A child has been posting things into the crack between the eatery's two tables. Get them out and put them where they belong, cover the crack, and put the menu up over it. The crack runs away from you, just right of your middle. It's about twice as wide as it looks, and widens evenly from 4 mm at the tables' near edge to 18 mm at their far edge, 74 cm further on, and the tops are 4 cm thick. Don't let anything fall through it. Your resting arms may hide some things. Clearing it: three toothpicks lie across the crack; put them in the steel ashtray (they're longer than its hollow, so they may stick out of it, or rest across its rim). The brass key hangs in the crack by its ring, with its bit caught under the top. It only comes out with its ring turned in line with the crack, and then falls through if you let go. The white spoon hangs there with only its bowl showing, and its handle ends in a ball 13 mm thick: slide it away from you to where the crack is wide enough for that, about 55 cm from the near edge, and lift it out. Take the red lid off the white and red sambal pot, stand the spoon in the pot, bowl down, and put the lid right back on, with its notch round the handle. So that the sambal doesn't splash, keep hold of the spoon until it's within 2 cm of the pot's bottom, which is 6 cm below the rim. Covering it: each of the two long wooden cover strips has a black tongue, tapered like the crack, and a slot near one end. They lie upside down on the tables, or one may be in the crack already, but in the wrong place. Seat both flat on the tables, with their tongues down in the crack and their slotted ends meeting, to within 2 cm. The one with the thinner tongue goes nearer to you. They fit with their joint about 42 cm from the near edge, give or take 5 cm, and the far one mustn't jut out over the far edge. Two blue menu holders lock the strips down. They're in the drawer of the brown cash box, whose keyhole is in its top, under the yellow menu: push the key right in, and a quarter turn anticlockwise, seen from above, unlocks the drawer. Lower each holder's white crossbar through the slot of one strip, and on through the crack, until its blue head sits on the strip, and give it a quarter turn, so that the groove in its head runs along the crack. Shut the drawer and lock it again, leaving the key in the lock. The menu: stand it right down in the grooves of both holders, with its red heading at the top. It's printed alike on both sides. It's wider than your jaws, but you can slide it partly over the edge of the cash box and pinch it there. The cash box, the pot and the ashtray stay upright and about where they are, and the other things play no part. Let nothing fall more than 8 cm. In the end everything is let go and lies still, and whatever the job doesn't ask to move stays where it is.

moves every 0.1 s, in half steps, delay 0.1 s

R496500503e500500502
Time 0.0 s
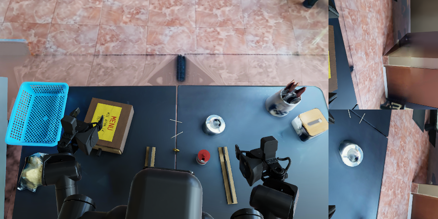C566 R579751333483557581598499521105e568746218 L417757370530528591595501469105e415750236

R486502511500498502500e501502506
R467504520501494506500e502504514
R449508532502492510500e502506520
R432510539502492512500e503508528
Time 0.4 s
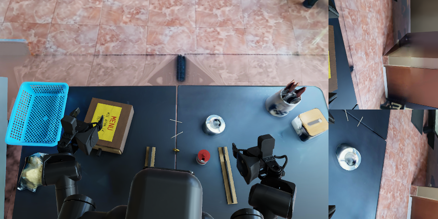C566 R574752336479555581597502524105e568747220 L417757370530528591595501469105e415750236

R414510544502488514500e504508534
R398510545501484514500e506508542
R384510545499484514500e507508548
R369510540497482515500e507508552
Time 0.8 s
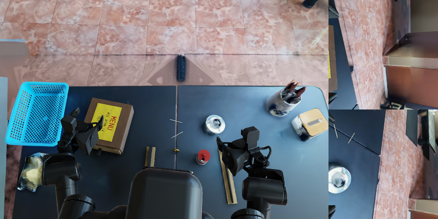C566 R554754345467552579594512532105e569748227 L417757370530528591595501469105e415750236

R357512532495478515500e506506554
R351514519492478514500e506506556
R347518505490476510500e506502558
R344520490487474506500e507500562
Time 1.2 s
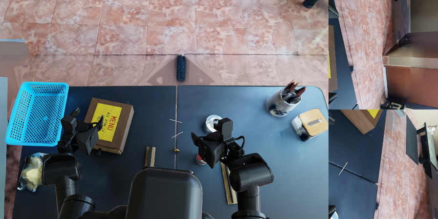C566 R525757349451552570587523544105e570749238 L417757370530528591595501469105e415750236

R349526475486472501500e507498564
R356530457485472497500e507496564
R370538442482472491500e507492564
R385544427479472487500e507490564
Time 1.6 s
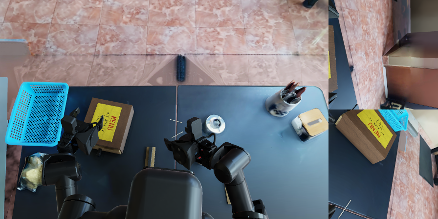C566 R497763341441560554579528555105e571749249 L417757370530528591595501469105e415750236

R406550419481472483500e507488562
R427556412482472477500e509484559
R449562408483472473500e508482557
R471564410484472470500e508482555
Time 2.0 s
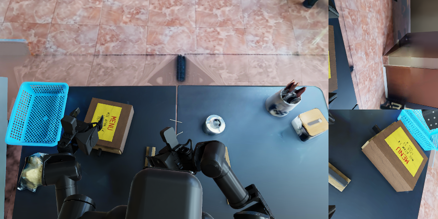C566 R481773323442574534571525566105e573746260 L417757370530528591595501469105e415750236

R492564412484474466500e509480551
R512562419485476464500e509478549
R528560428490478465500e510478543
R542556438492480465500e513478536
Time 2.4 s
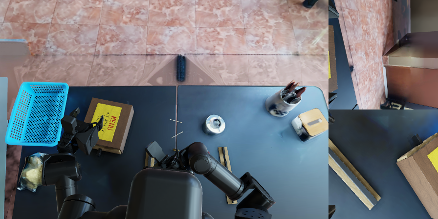C566 R482785306457589517565517574105e574742269 L417757370530528591595501469105e415750236

R551550444492482465500e510478535
R555544454492484467500e510480533
R556538463494486469500e509482529
R554532472495488472500e508484523
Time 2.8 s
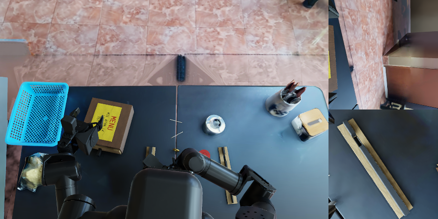C566 R492794296477597509559507581105e576739275 L417757370530528591595501469105e415750236

R549524479496490476500e508486519
R542518486499492482500e507488515
R531514492499494486500e506490511
R522508496499496492500e503494508
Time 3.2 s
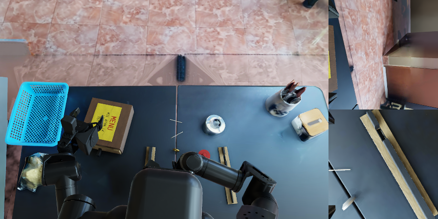C566 R500797293490599506555501584105e577737278 L417757370530528591595501469105e415750236

R510504500e503496504
R504502501
hold
hold
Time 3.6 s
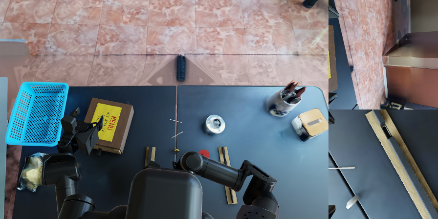C566 R501798292491599505554501584105e577736279 L417757370530528591595501469105e415750236

hold
R502502500500500498460
R504504499500500498460
R504508499500500500460
R504510499500498502460e516478521
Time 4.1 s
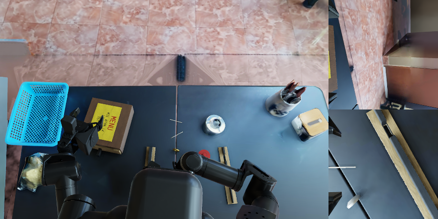C566 R502799293491599505554500584065e578735280 L417757370530528591595501469105e415750236

R504506499500500500460e518470529
R507502505504498497460
R504504501502498500474
R502504500500498500487e509484515
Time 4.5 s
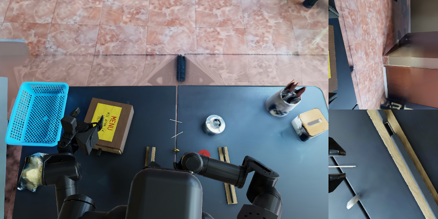C566 R502800293491599506553500585017e580732283 L417757370530528591595501469105e415750236

R504504497e509480519
R504506501
R504504501
R502506500
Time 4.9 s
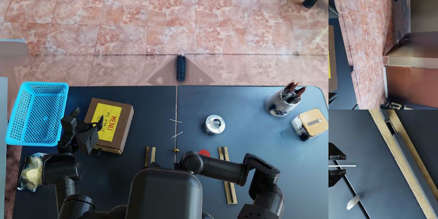C566 R503801292491599505553500585013e581730285 L417757370530528591595501469105e415750236

R504508499
R504506499e506490509
R502508498e504488509
R502508502
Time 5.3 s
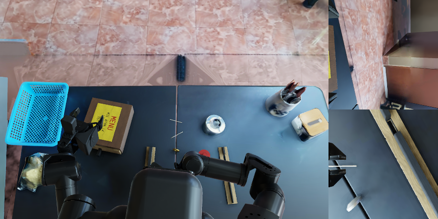C566 R504803292491599505553500585013e581729285 L417757370530528591595501469105e415750236

R502508500
R500510500
R500512500
R499512496
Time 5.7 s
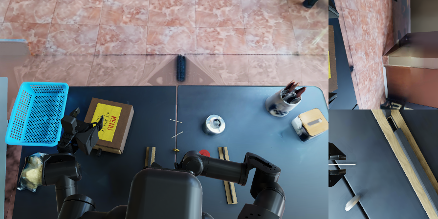C566 R504805293492599506553500585013e582729285 L417757370530528591595501469105e415750236

R497508496
R497508496
R498510498
R497512496
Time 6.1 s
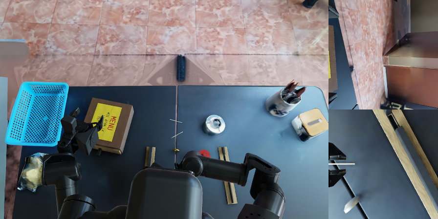C566 R504807293492599506553500585013e581729285 L417757370530528591595501469105e415750236

R497508496e499496506
R495508497e499496506
R498508500
R498510500
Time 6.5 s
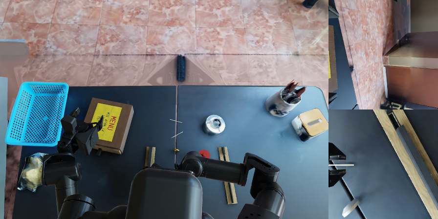C566 R504808292492600505553500585013e581729285 L417757370530528591595501469105e415750236

R498510498
R497510496
R497508496
R495508497
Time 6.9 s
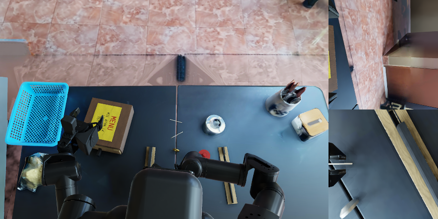C566 R504810293492599506553500585013e581730285 L417757370530528591595501469105e415750236

R495508497
R495508497
R497508496
R497508496
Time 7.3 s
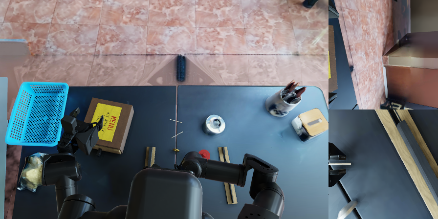C566 R504812293492599506553500585013e581730285 L417757370530528591595501469105e415750236

R497508496
R498508498
R500500500
R500500500
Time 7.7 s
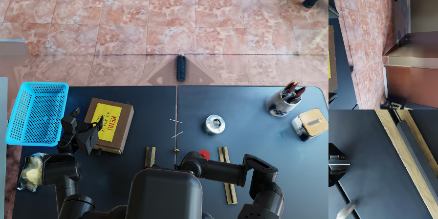C566 R504812293491599505553500585013e581730285 L417757370530528591595501469105e415750236

hold
hold
hold
R498500498500500500487
R498500500500500500487
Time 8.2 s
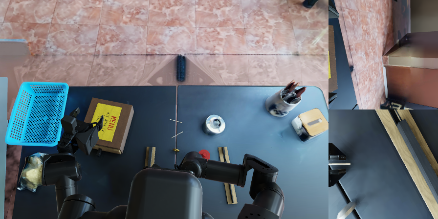C566 R504812293492599506553500585006e581730285 L417757370530528591595501469105e415750236

R498500498500500500494
hold
hold
hold
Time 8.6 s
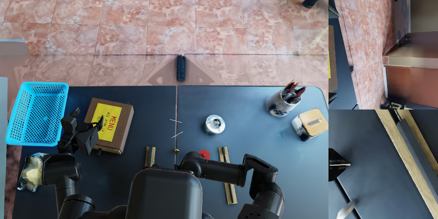C566 R504812293492599506553500585000e581730285 L417757370530528591595501469105e415750236

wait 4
R500476500
R500454500
R510430523502494502500
R524418540504490501500
R541420570510486500500
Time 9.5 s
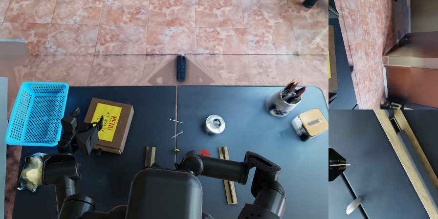C566 R507799295491600504549500587000e584724289 L417757370530528591595501469105e415750236

R552430584512484500500
R560432593512482498500e535418538
R558432593512482498500e535412536
R560430597513480496500
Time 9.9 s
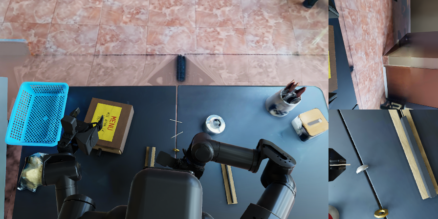C566 R517787311491599508537496593000e590711294 L417757370530528591595501469105e415750236

R561432591511480496500
R549440581512484498500
R543450569510488500500e534418506
R539458556508488499500e532408506
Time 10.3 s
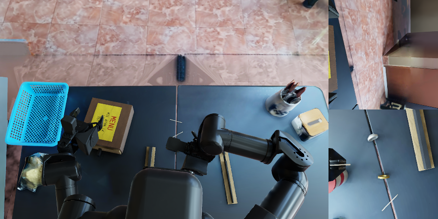C566 R525778323490599511527492596000e596700295 L417757370530528591595501469105e415750236

R550472562509486496500
R548486564509484496500
R545494555508488497500
R541508549506488497500
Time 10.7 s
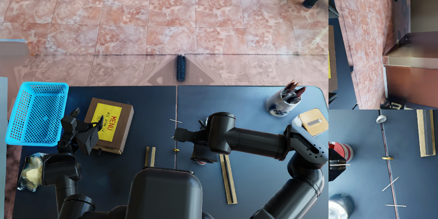C566 R533775335490598515517486598000e600688295 L417757370530528591595501469105e415750236

R545522555506488497500
R548530554506490497500
R548532554506490497500
R548534554504490497500
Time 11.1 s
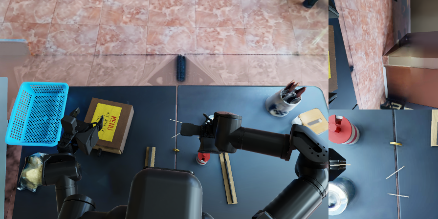C566 R540780346488598518508482598000e602684294 L417757370530528591595501469105e415750236

R548534554504490497500
R533520535504494497500
R528520533504494497500
R531526545504490499500
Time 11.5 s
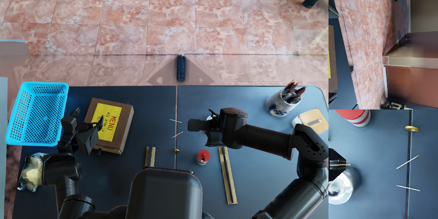C566 R546785354488597520501480598000e602685294 L417757370530528591595501469105e415750236

R545534557506488497500
R532524533504494497500
R530524531502494498500
R528526540502490500500
